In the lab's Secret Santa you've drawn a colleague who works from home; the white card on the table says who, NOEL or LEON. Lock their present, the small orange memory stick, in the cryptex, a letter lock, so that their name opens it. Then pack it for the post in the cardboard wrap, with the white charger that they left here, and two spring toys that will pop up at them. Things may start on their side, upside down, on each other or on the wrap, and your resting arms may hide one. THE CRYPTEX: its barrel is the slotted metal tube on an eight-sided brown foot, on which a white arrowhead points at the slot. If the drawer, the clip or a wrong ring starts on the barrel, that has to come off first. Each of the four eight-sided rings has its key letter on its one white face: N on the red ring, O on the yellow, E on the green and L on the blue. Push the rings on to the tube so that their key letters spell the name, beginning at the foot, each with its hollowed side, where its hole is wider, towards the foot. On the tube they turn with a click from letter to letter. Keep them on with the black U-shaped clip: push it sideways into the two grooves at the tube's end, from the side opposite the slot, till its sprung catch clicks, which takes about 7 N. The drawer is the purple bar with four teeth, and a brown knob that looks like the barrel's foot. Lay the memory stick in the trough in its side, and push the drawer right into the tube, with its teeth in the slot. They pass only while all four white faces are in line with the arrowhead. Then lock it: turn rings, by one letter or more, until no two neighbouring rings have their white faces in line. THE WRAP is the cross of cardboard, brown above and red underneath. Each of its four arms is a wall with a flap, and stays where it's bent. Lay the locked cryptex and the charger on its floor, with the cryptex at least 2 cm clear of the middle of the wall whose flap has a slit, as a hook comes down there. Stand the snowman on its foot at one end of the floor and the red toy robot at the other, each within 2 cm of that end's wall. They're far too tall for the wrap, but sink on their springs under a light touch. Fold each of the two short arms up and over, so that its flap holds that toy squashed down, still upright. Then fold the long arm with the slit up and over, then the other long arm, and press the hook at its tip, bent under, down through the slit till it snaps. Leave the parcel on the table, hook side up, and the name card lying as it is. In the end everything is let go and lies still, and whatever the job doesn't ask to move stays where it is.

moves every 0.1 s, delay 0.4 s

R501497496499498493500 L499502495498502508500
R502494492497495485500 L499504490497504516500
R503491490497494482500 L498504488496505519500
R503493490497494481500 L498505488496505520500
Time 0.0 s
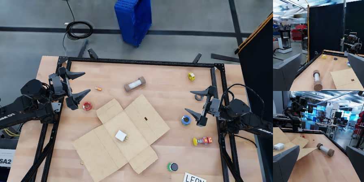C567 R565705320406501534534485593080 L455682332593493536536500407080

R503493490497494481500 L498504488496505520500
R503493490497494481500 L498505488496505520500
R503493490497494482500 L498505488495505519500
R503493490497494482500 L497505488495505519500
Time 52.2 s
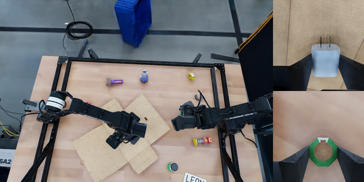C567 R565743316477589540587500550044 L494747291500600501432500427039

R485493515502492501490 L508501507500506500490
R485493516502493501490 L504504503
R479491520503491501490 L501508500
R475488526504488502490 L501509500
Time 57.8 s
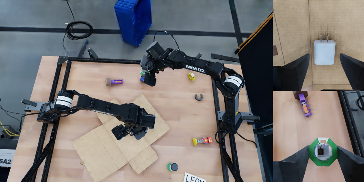C567 R516731369454588510519499598044 L501743296499600501420500440052

R500508500
R500508500
R500509500
R500508500
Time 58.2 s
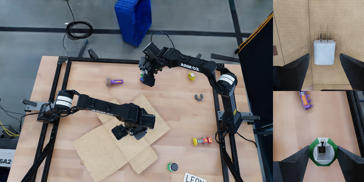C567 R517736368456589508519501598044 L501743296499600501420500440052

R500506500
R500506500
R500505500
R500505500
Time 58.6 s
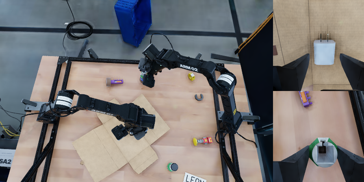C567 R517739368456589508519500598044 L501743296499600501420500440052

R500504500
R500503500
hold
hold
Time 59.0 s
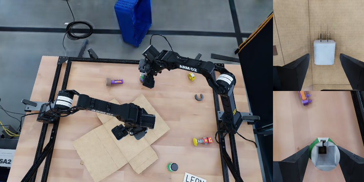C567 R517741368456589508519500598044 L501743296499600501420500440052

hold
R500501500500500500519 L500500499500500500510
R501501500500500499519 L500499500500500500510
R501501500500500499517 L500500500500500500506
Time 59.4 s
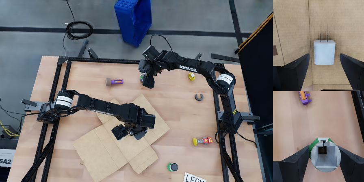C567 R517741368456589508519500598044 L501743296499600501420500440052

hold
R499498500
hold
hold
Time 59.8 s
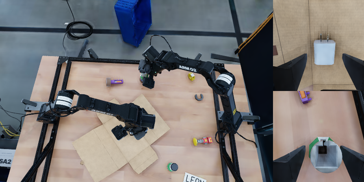C567 R517742368457590508519500598061 L501743296500600501420500440062

R500486500 L487495506500498499500
R500473500 L474491512499495498500
R501466500 L468489515498494498500
R501477500 L478492510499496499500
R508485499 L478494510499496499500
R515487501 L472495512499495498500
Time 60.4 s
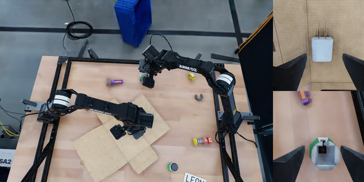C567 R517737368456590508519500598061 L496742298500600500422501438062

R518485501 L467494515499494498500
R512490501 L478496510499497499500
R518497501 L478499510499497499500
R528502502 L472500513498495498500
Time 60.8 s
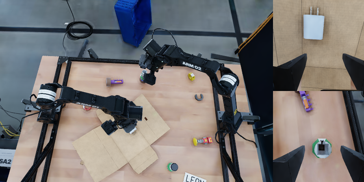C567 R519729369456590509519500598061 L485739303503600498426501433062

R534502503 L466501516498494498500
R523501502 L477500510499496499500
R509500500493513501500 L478501510499496499500
R501501499485526503500 L472501513499496498500
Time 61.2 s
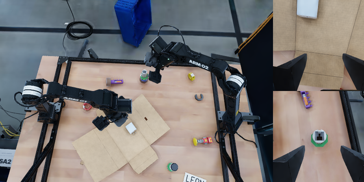C567 R527726369456590508519500598061 L475737309505600497431501428062

R500500499482533504500 L466502516499494498500
R500501500488522502500 L477501510499497499500
R500501499488522502500 L478504510499496499500
R500500500485528503500 L474507512499495498500
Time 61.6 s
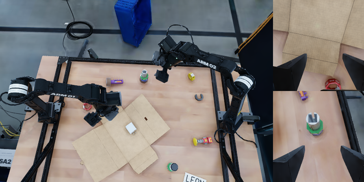C567 R533726369456589508535509593061 L464738314507600495436501423062

R501501499481534504500 L467510515498494498500
R501501499488522502500 L479506510499496498500
R500501500488521502500 L480509510499497499500
R500500500485526503500 L475513511499496498500
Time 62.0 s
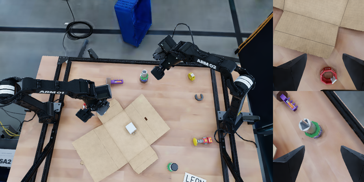C567 R533726370456589508566526570061 L454739319509599494441501419062

R500500500482532504500 L469516515498494498500
R500501499488522502500 L480511509499497499500
R500501499484530503500 L493504503
R500501500477542505500
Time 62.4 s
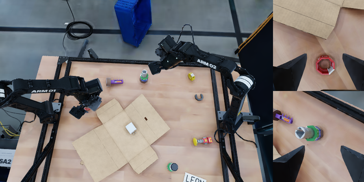C567 R533725370455589508584539536061 L444743324512599493447500415062

R511501501486537499500
R522502502499522491500
R526501503507513487500
R526502503507513487500
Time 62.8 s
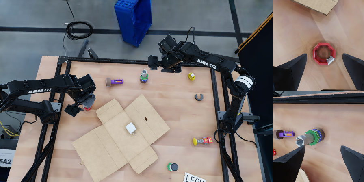C567 R533726370455589508588546484061 L440746326514599492449500414062

R527501504506514487500
R527501503506513487500
R526501503506513487500
R526501503506514487500
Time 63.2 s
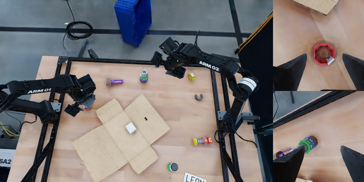C567 R542726370471594521587534464061 L440746326514599492449500414062

R526501503506514487500
R526500503507513487500
R526501502507513487500
R525502502507513487500
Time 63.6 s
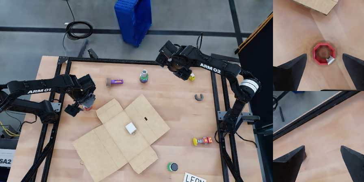C567 R552726371494595532585522451061 L440746326514599492449500414062

R524506502506513487500
R523508502506513487500
R522509502506514488500
R522510502506514488500
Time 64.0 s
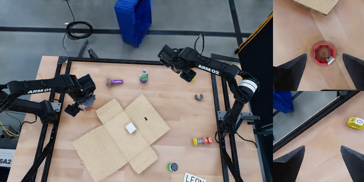C567 R562726372518590539578512438061 L440746326514599492449500414062

R521513501506513487500
R521514501507513487500
R518514501506512488500
R515512501505510490500
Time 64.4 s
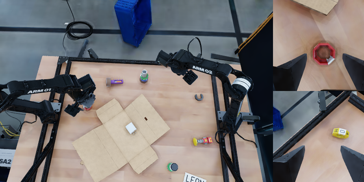C567 R571729373541582541566504425061 L440746326514599492449500414062

R512509500504509492500
R507505500503505496500
R506504500502504497500
R507505500501504496500
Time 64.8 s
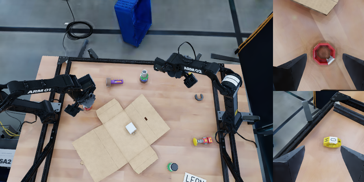C567 R578735373560570539554501416061 L440746326514599492449500414062

R506505500502504495500
R505504500502503496500
R504504500502503497500
R504503500501503498500
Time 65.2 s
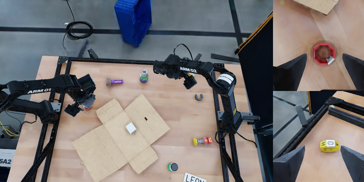C567 R581737373567565537548500412061 L440746326514599492449500414062

R504503500501503497500
R505503501501503497500
R503502500
hold
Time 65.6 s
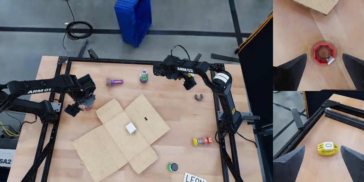C567 R583738373571561535544500410061 L440746326514599492449500414062

hold
hold
hold
R504507499500497500500 L500509500
